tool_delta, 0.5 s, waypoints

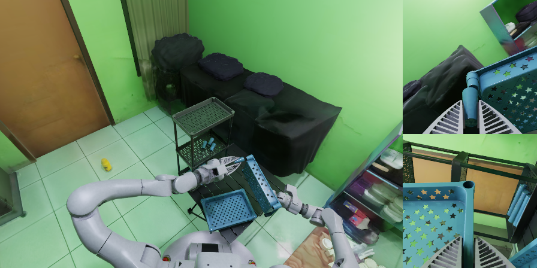R 321 1001 570, -90 -8 43, 1 98 19, 13. L 196 820 611, 81 23 54, 34 57 -75, 17. Camera 1187, 2 72 70, 100 -2 0

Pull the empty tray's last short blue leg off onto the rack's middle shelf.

R511502497495499495487 L494495491505490497487
